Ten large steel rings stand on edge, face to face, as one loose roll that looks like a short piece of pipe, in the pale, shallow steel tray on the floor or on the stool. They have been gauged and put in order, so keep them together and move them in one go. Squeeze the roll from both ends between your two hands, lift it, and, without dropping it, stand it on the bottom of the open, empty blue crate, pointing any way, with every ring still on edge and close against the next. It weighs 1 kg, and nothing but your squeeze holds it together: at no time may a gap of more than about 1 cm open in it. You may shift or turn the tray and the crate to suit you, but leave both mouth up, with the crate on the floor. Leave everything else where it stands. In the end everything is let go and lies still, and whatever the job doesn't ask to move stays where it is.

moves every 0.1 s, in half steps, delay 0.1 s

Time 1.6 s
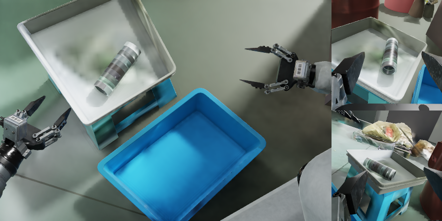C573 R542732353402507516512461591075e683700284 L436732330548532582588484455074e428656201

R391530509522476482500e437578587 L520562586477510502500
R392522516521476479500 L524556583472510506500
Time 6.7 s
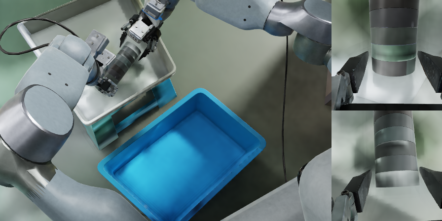C573 R472776379455584468418477553058e581698353 L456775354509599514583501444058e451634281

R500500500498500499460 L500500500500500500460
R500500500498500499460 L500500500500500500460
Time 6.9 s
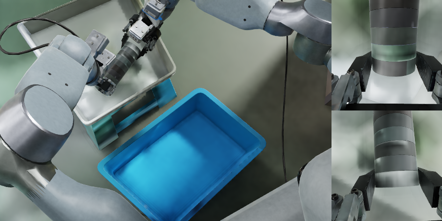C573 R472776379455584468418477553052e581698353 L456775354508599514583501444052e451634281

R500500500500500500460 L500500500500500500460
R497500496 L503500504
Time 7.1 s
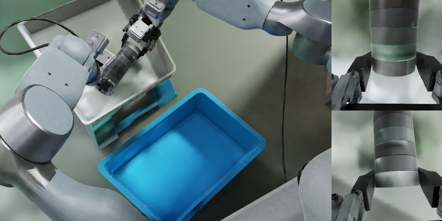C573 R472776379456584468418477553052e581698353 L456775354509599514583501444052e451634281

R495498493 L504498506
R492498489 L505498507
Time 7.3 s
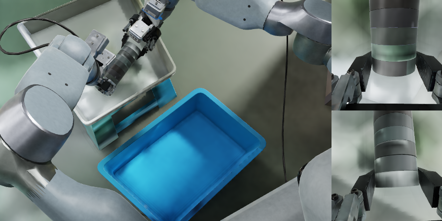C573 R472776379456584468418477553052e581698353 L456775354508599514583501444052e451634281

R492498489499498502490 L506496510503502499490
R488494488 L507494512
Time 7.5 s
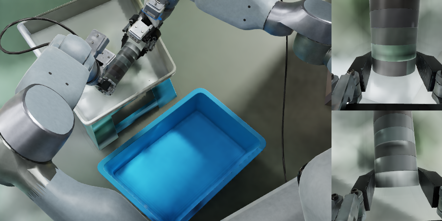C573 R472776379456584468418477553052e581698353 L456775354508599514583501444052e451634282

R486492484e496484504 L510492516
R484486483498496504490e496482507 L512486517
